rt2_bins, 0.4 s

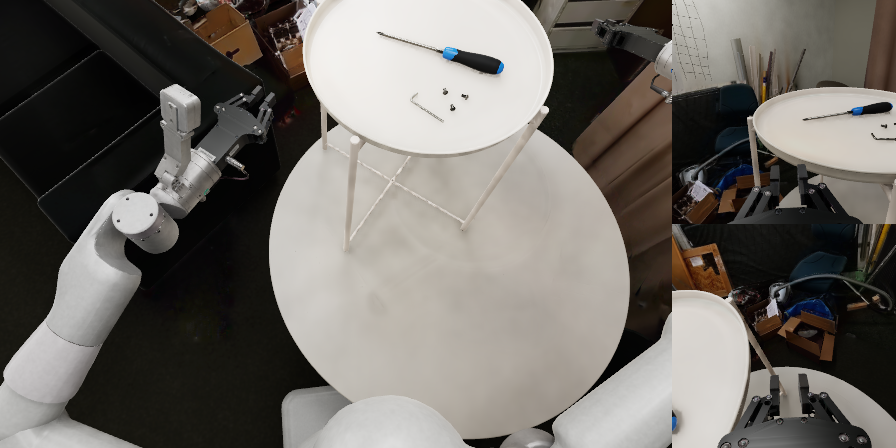R 663 -469 578, 89 17 -42, 10 -98 -19, 18. L 578 114 576, 77 -64 1, -64 -77 0, 17. Camera 128 49 1113, 39 -4 -92, -11 -99 0

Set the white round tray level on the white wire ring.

0 128 128 128 128 128 128 189 128 128 128 128 128 128 190
